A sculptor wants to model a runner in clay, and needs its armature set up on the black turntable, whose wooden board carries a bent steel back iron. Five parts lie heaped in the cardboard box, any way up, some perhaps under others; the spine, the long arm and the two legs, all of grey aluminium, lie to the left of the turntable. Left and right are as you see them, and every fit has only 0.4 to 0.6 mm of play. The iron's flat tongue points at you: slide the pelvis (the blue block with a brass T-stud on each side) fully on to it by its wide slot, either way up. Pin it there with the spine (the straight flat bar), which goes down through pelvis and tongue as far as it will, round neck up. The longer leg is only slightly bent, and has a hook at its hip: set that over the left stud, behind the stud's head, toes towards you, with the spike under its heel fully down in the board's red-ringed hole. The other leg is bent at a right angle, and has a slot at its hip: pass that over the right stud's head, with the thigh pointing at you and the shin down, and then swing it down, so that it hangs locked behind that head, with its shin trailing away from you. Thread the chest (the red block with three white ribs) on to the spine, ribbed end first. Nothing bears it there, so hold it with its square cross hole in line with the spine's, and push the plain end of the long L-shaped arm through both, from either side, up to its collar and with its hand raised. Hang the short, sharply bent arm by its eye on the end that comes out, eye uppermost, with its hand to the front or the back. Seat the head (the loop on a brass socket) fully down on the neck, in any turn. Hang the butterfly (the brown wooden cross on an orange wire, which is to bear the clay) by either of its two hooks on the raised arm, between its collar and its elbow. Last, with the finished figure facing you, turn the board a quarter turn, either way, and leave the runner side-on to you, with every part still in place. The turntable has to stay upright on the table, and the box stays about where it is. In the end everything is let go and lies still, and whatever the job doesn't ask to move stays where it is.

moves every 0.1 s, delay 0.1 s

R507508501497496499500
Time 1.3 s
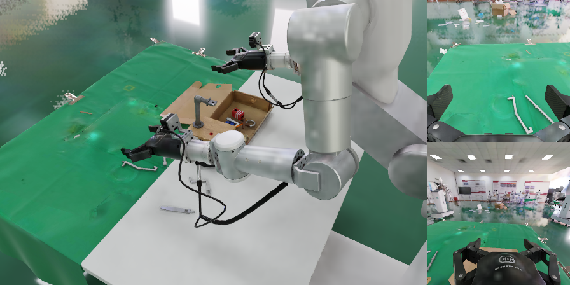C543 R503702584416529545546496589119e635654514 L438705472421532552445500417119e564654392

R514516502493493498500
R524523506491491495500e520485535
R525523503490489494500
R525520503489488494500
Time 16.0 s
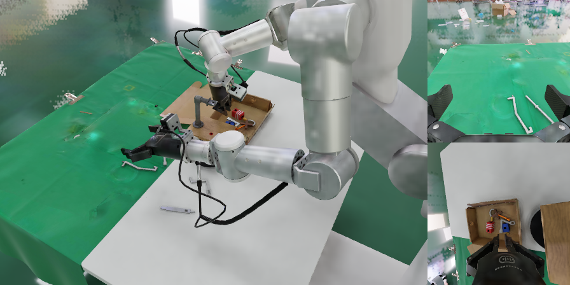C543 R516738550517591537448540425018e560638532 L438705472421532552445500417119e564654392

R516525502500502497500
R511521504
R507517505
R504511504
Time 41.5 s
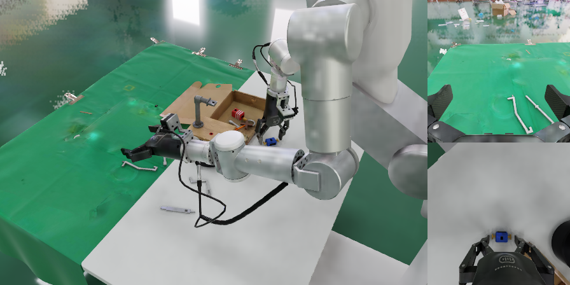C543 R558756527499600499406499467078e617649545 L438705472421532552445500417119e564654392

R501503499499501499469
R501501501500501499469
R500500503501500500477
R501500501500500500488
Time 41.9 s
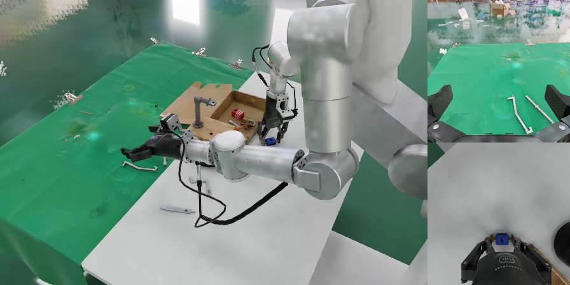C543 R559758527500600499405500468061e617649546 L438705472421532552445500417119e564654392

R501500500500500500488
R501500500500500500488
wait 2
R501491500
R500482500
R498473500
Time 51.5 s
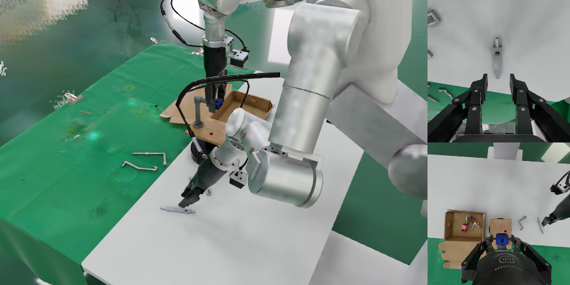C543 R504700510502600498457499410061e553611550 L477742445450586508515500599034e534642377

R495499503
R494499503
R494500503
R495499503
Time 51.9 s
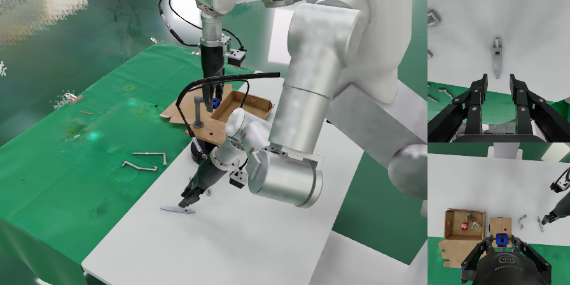C543 R502700511503600498457499410061e552610549 L477742445450586508515500599034e534642377

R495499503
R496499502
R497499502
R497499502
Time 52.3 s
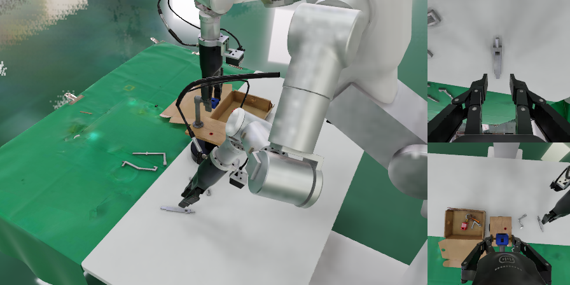C543 R502700511503600498457499410061e551610548 L477742445450586508515500599034e534642377

R497499502
R497499502
R497499502
R498499501
R498499501
R498499502 L499502501
R497499502 L497504501
R498499501 L497504501
R498500501 L497504501
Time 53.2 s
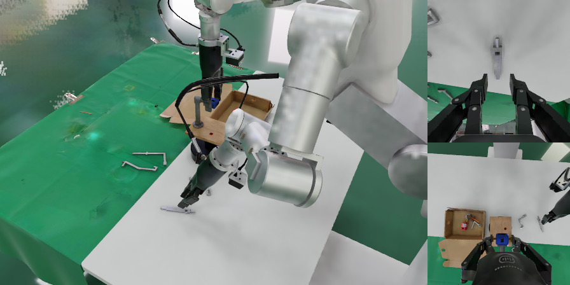C543 R502700511503600498457499410061e551610548 L476743445450586507515500599034e534642378

R498500501 L496505502
R498499501 L497504502
R498499501 L497504501
R498500501 L496505501
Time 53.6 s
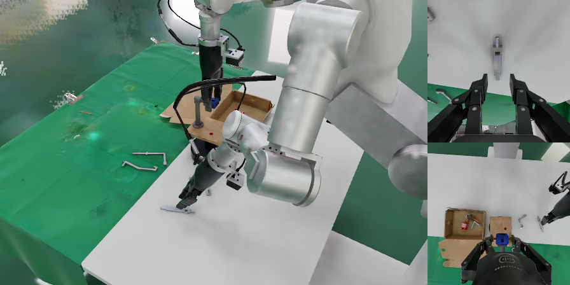C543 R502700511503600498457499410061e551610548 L474745446450586507515500599034e534642379

R498500501 L497505501
R498499501 L497504501
R498499501 L496505501
R498500501 L496504501
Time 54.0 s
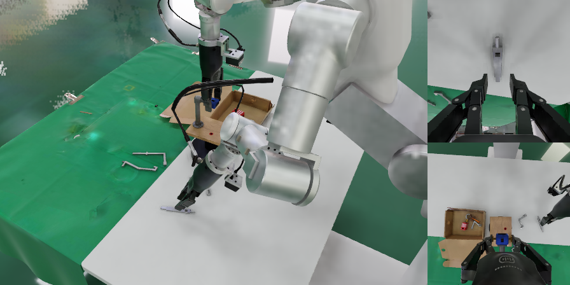C543 R502700511503600498457499410061e551610548 L473747446450586508515500599034e533643379

R498500501 L497504501
R498499501 L497505502
R498499501 L498505501
R498500501 L498505501
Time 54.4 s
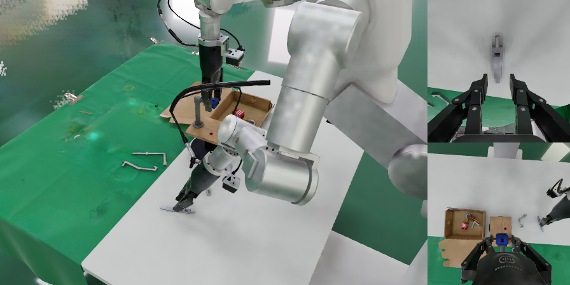C543 R502700511503600498457499410061e551610548 L472749446450586507515500599034e533644380

R498500501 L498506501
R498499501 L498504501
R498499501 L497504501
R498500501 L497505501
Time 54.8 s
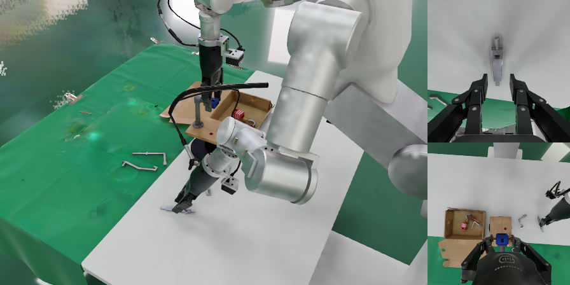C543 R502700511503600498457499410061e551610548 L471751446450586507515500599034e533644381

R498500501 L498505501
R498499501 L499505501
R498499501 L500505501
R498500501 L500505500
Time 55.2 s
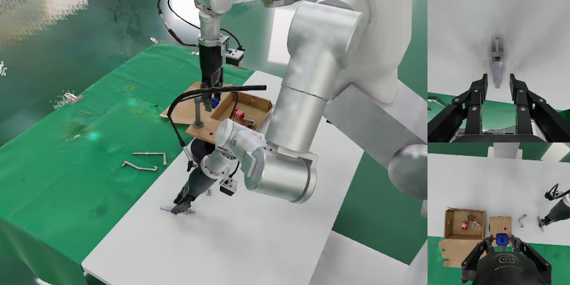C543 R502700511503600498457499410061e551610548 L470752446450586508515500599034e533645382

R498500501 L501505500
R498499501 L501505500
R498499501 L501504501
R498500501 L501502501500499499472
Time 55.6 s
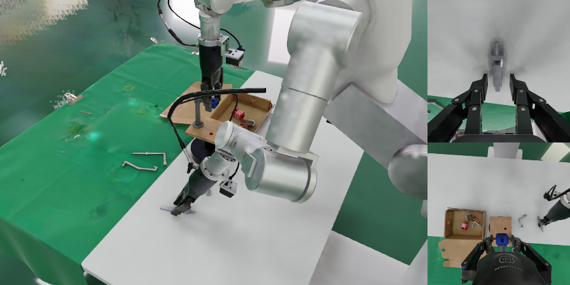C543 R502700511503600498457499410061e551610548 L470754446450586508515500599034e533645383

R498500501 L501501501500500499472
R498499501 L499500500500500500481
R498499501 L500500500500500500492
R498500501 L499500499500500500492
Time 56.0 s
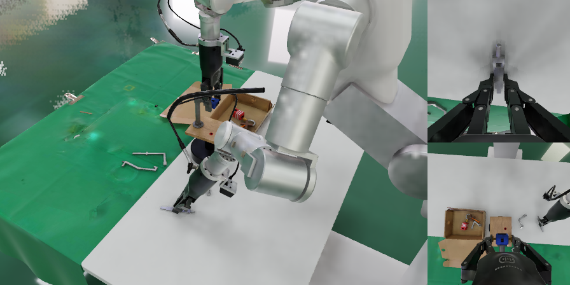C543 R502700511503600498457499410061e551610548 L470755447451587507515500599015e533645383

R498500501 L500500499500500500492
R498499501
R498499501
R498500501
R498500501
R498499501
R498499501
R498500501
R498500501
R498499501
R498499501
R499500501500500500515 L500485500
R500501500500500500515 L500471500
R500487500500500500512 L499462504503496497490
R504475499 L502461508506493494490
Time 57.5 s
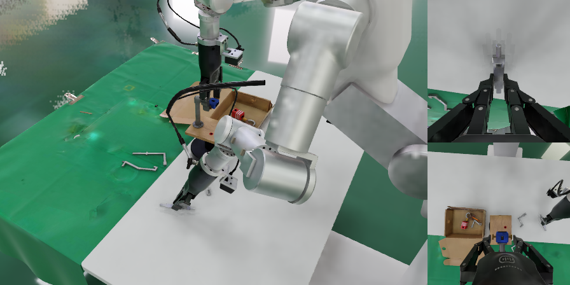C543 R501698512502600498457499410072e552610549 L471748446452588507513500599015e532643381

R502475499494505502460 L498463513508491493490
R502484499490509504460 L500469515510489491490
R504492501488511504466 L500471518510488491490
R506496497487511504486e531505529 L500471518509489491490
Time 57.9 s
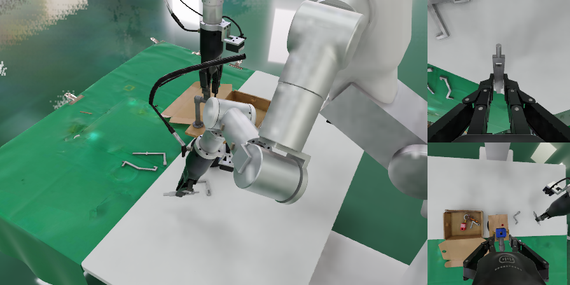C543 R500690512497599489449489415040e556608555 L473736450463592511498488599015e527639378

R507498498486512505495e535505529 L502472522510489490490
R507499500487512505500 L501473523510489490490
R509500500487512504500 L503473525510489490490
R509500499487512504500 L504472525510489490490
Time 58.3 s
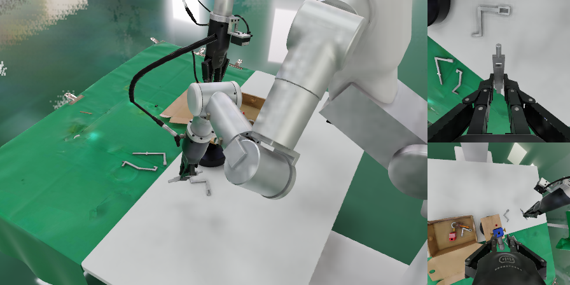C543 R500688512485595473437469429031e570610566 L477726458477595519479476595015e522637380

R510500500487513503500 L505472527510490490490
R511501500488512503500 L506473528509491489490
R509502499492507502500 L503482519506494493490
R510504499492507501500 L502482518506494494490e489494503
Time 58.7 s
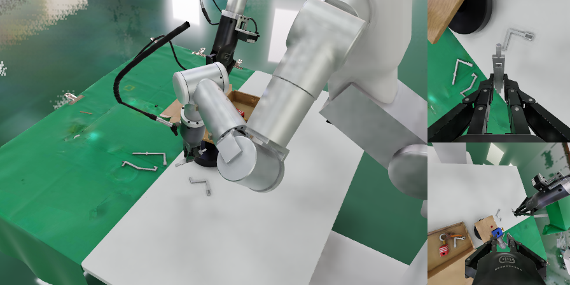C543 R502687514473588462429455446031e586615571 L480716467488595528463469588015e518637383

R510503499490510502500 L510479523507493490490e487492503
R511505501492509500500 L503482518506495493490
R512505500492508500500 L503482517506495493490
R510504500490510501500 L508479521507493490490
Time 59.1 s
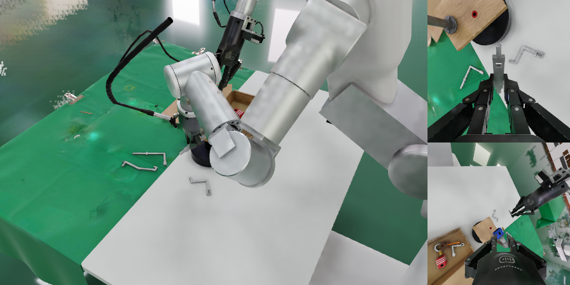C543 R503687515465583456425447461031e597618573 L484709475497593536452467581015e515635384

R512506502492509500500 L505481519506495492490
R512507500492509499500 L506480520506495492490e488490502
R512506500491510499500 L509476523507494490490e486488501
R513507501492509499500 L504481517505496493490
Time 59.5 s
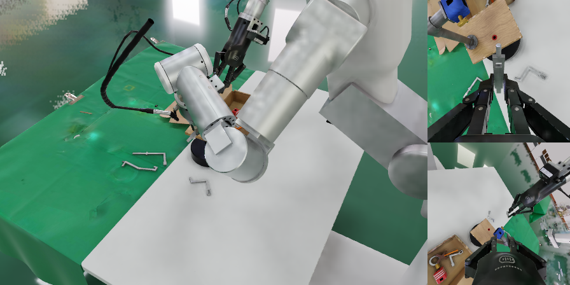C543 R506687516456577453422442478031e608619573 L488701483507589545441467574015e512634386

R512507501492509499500 L505481518505496491490
R512507501490511499500 L509476522507494488490
R512507501492509498500 L505479520506495491490e493493502
R513508500492509498500 L506480518506496491490e492491500
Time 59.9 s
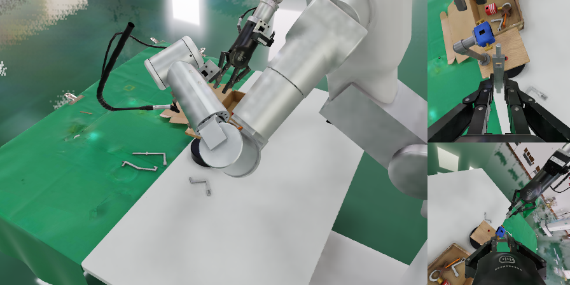C543 R508689518449571452420440496031e619618572 L491693490516583553432470567015e509633388

R511505499489511498500 L508477519506495489490
R512508500492508497500 L505482515505496491490
R511507501492509498500 L506480518506496490490
R511505502489513499500 L509476522507495486490
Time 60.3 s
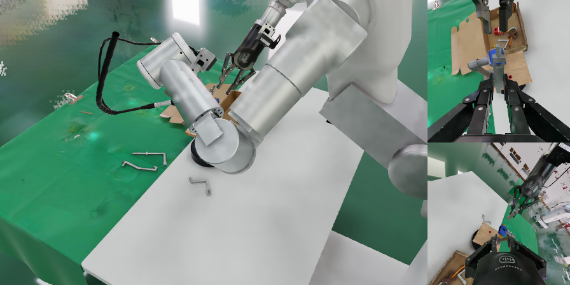C543 R511690520443566451421441514031e626617571 L495685497524576561424476560015e507631389

R512507500492508498500 L505483515505496491490e495496502
R513508500493508497500 L503487513504496491490e496495500
R510505502490512498500 L506486514505496487490
R511507500493509498500 L504489513504497490490
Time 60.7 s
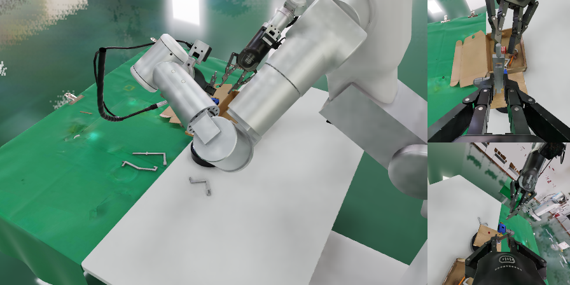C543 R513691521435560453424444532031e633614570 L498678503532566568417484554015e506631390

R513508500494508498500 L502493511504496491490
R512506501491511499500 L505492513505495487490
R516510502491512498500 L504499511505495487490
R516511501493511497500 L503506508504495489490
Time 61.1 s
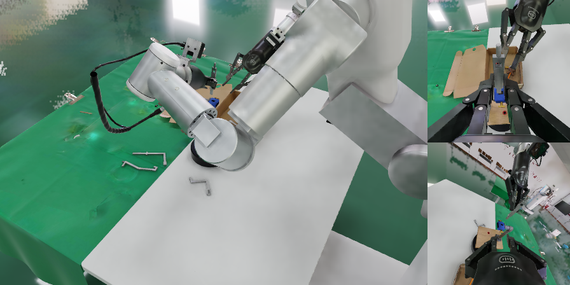C543 R516692524429556458430447549031e639612568 L500675508538556574413495548015e507633392

R512508498496505498500 L502510504502497493490
R507504495 L501509502501499497490
R504503496 L500507502e501500499
R503502496 L501507502e501500498
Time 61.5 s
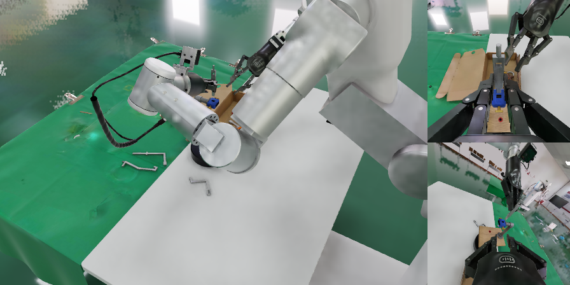C543 R518694524426555460433450555031e642611567 L501678509539551577411500545015e509636392

R503502496 L501509500
R503502497 L500508500
R503502497 L500505501
R502502498 L501501501
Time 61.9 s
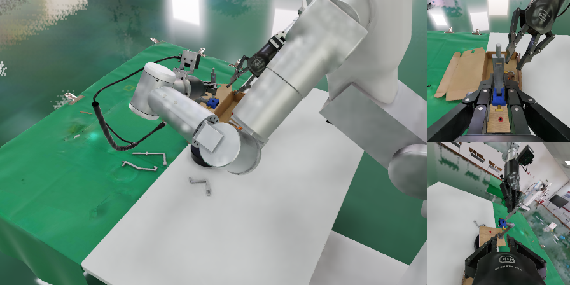C543 R519694524427555460433451555031e642611567 L501681509539551577411500545015e510636392

hold
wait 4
L500501500501499499490
L500503499
L499505498
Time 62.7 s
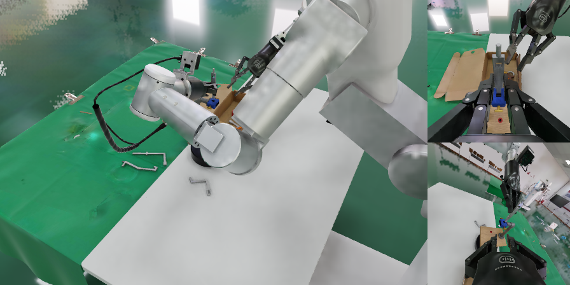C543 R519694523427555460433451556031e642611567 L501681509539550577411501545015e510636392

L499504499
L499504500
L499504501
L498505501
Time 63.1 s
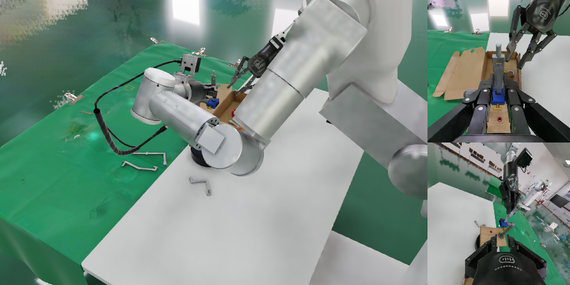C543 R519694523427555460433451556031e642611567 L501683509539550577410501545015e511637392

L499505500
L499506500
L499507499
L500509499
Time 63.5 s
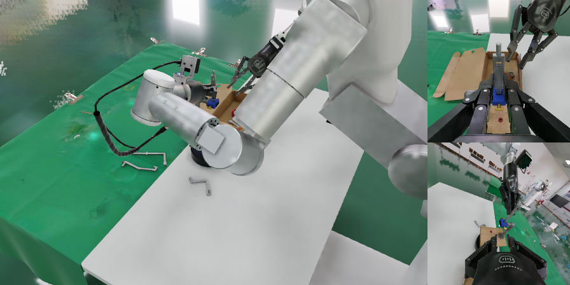C543 R519694523427555460433451556031e642611567 L501683509539549578411500545015e511637392

L500500500500500500490
L500500500
hold
hold
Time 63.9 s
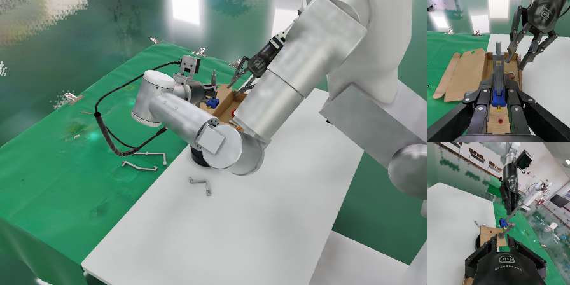C543 R519694523427555460433451556031e642611567 L501683510539549578411501545015e511638392

hold
L499502499
L498502498
L499502498
L500501499
L499501498
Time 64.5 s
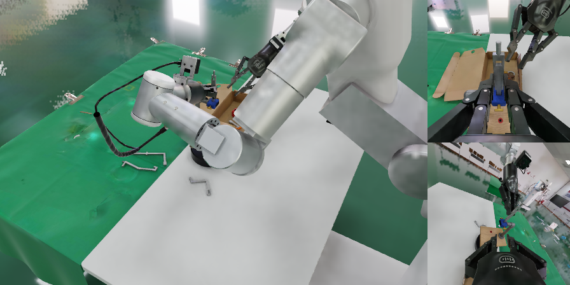C543 R519694523427555460433451556031e642611567 L501684509539549578411501545015e511638392

L499502498
L499502498
L499503498
L499503498
L499502499
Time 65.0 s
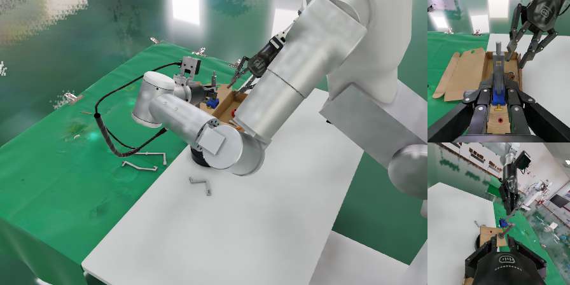C543 R519694523427555460433451556031e642611567 L501684509539549578411500545015e511638392

L499501499
L499501499
L499501499
hold
L498500499503500499490
L497499499505499497490
L497499500503498497490
L498500500
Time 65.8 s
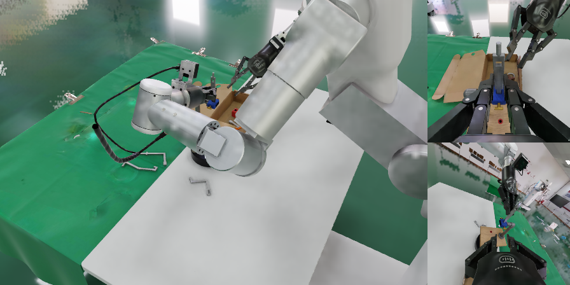C543 R519694523427555460433451556031e642611567 L500685509540545580410501544015e512638392

L499501501
L499503501
L500505501
L500506501
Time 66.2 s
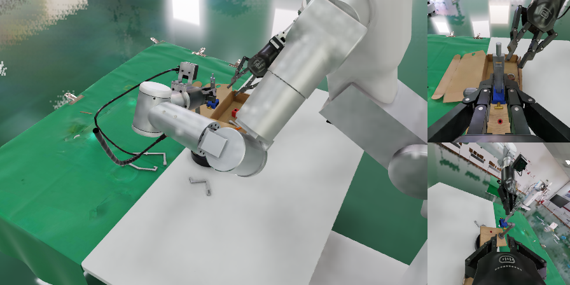C543 R519694523427555460433451556031e642611567 L500685508540545580410501544015e513639392

L500506501
L500506501
L500506501
L500506501
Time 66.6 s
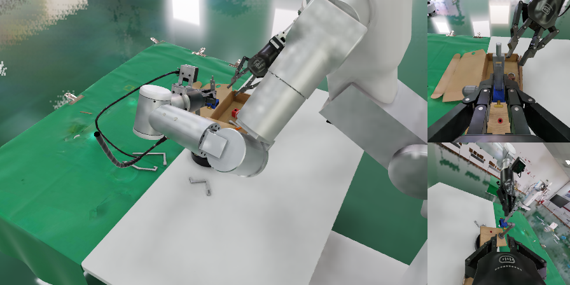C543 R519694523427555460433451556031e642611567 L500687508540544580410501544015e513640393

L500506501
L500504501
hold
hold
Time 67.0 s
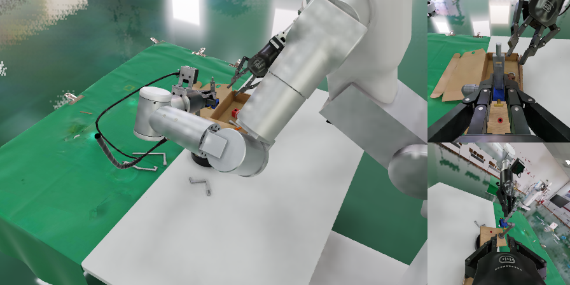C543 R519694523427555460433451556031e642611567 L500688508540544580410501544015e513640393

L500501500500500500515
L499500500500500500515
L494493489500500501513
L490485478
L486486476499503507500
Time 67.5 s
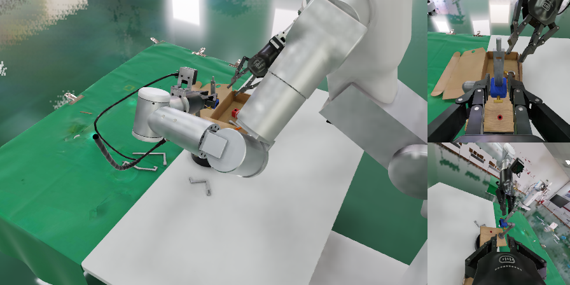C543 R519694523427555460433451556031e642611567 L499687505539545580410501544028e513639392

L488491481497506513500
L489493487497508516500
L491498490497509517500
L491502492496509517500
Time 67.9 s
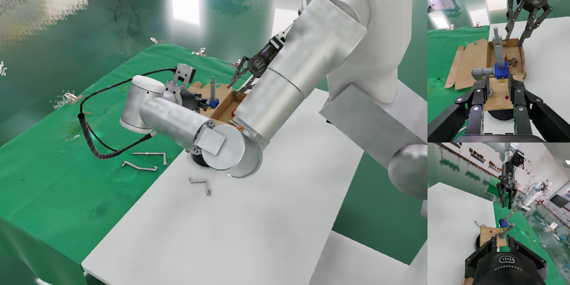C543 R519694523427555460433451556031e642611567 L493686498536556575415487551029e510633388

L490504493497509517500e489486496
L488506494497510517500e490487498
L487510493496509517500
L486510495497509516500
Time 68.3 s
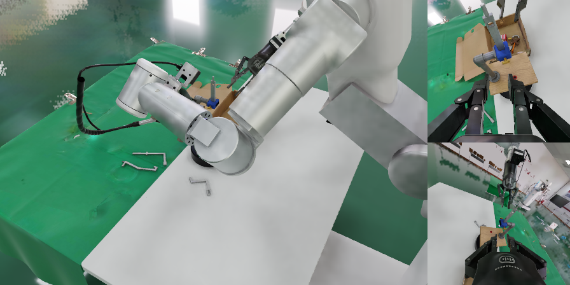C543 R519694523427555460433451556031e642611567 L488689494530568567427471562029e506629387

L485512495497509516500
L483514496496509516500
L484514497496510516500
L483515498496510515500
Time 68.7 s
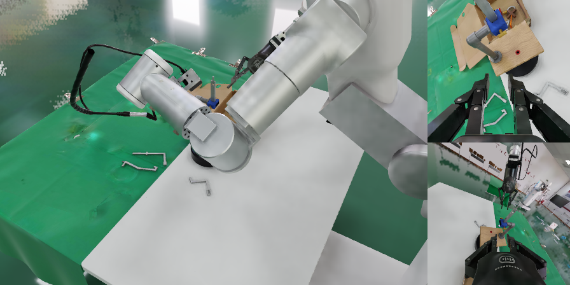C543 R519694523427555460433451556031e642611567 L480696491520578559444460573029e505628388

L482516498496510515500
L481518499496510515500
L481519498495510515500
L482519498495511514500
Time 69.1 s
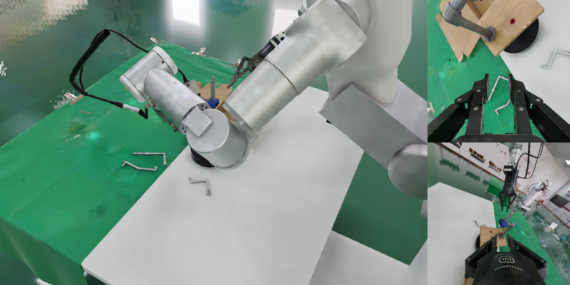C543 R519694523427555460433451556031e642611567 L471703489509586550465455582029e503628391

L482519499495511514500
L480520499495510514500
L481520500494511514500
L481520499494511513500
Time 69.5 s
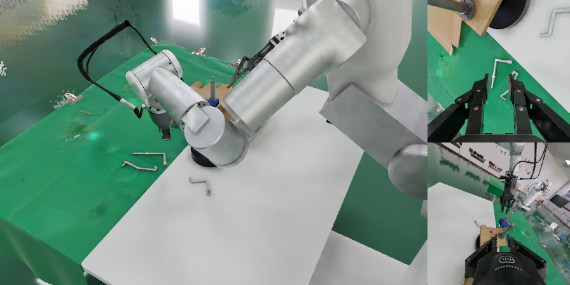C543 R519694523427555460433451556031e642611567 L461712487496591542488458590029e502629394

L483519501494511513500
L482520500494511513500
L484520502494511513500
L482520502494511513500
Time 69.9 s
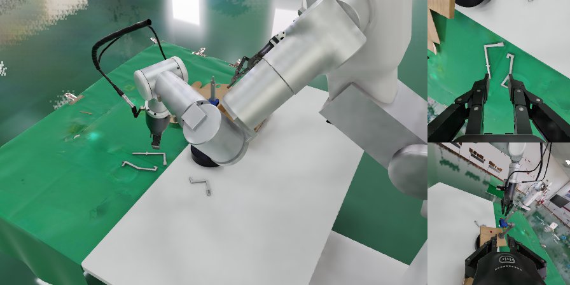C543 R519694523427555460433451556031e642611567 L452720486483592535510466594029e502631398

L485520503494512512500
L486521503493511512500
L487521503493511512500
L490521506493512511500
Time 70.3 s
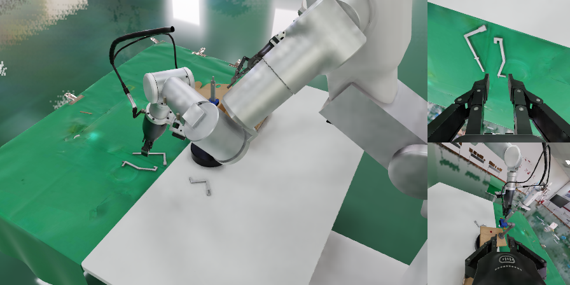C543 R519694523427555460433451556031e642611567 L444728487470591529531480593029e502634402

L489521504493512511500
L496512504497507506500
L498512503497506505500
L494512505496507507500
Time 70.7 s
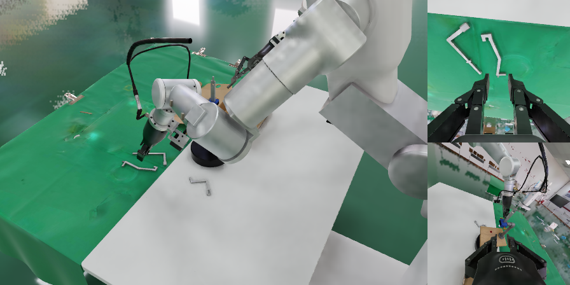C543 R519694523427555460433451556031e642611567 L440734488461588527545493589029e504636406

L498512505497506504500
L499510504499503502500
L497508503
L499508505
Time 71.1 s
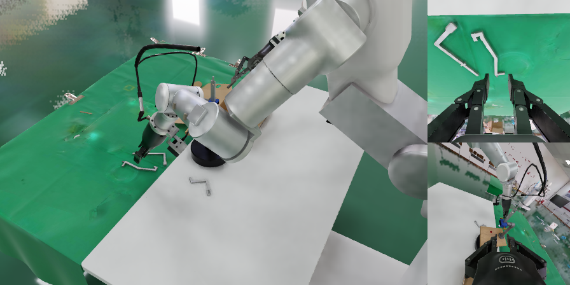C543 R519694523427555460433451556031e642611567 L438739489457586526551499586029e505638408

L499507504500501500500
L498506504
L498506504500501500500
L498505504
